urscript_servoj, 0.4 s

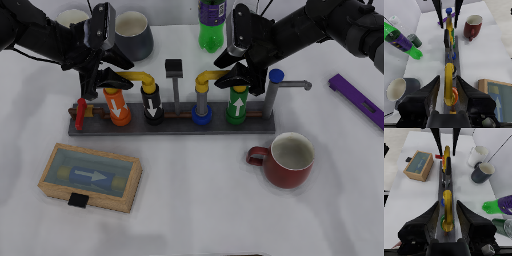R joints 16 121 -95 48 62 -100, 418 -49 165, 4 70 -71, 100 3 8, 36. L joints -7 112 -85 -47 60 108, 415 127 162, 13 -65 -75, -99 -3 -14, 34. Camera -23 -13 719, 50 3 -86, 2 -100 -2
servoj([0.2839, 2.1193, -1.6607, 0.8415, 1.0885, -1.7509]) # right
rq_move(163) # right
servoj([-0.1152, 1.9602, -1.4749, -0.8148, 1.0541, 1.8865]) # left
rq_move(167) # left

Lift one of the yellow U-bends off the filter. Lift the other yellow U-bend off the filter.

servoj([0.2826, 2.1276, -1.6519, 0.8433, 1.0779, -1.7607]) # right
rq_move(248) # right
servoj([-0.1178, 1.9586, -1.4548, -0.8317, 1.0333, 1.9130]) # left
rq_move(249) # left
